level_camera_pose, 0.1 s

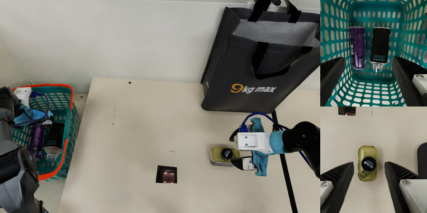R 252 707 245, -43 89 18, 6 -17 98, 56. L -458 788 367, -9 99 13, 99 8 10, 80. Camera 974, 1 87 50, 100 -2 0
R563677311457589518506483598056 L385697342491599513599508510080

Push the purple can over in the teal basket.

R564675311456587521507479598058 L386692340489599512599510512080
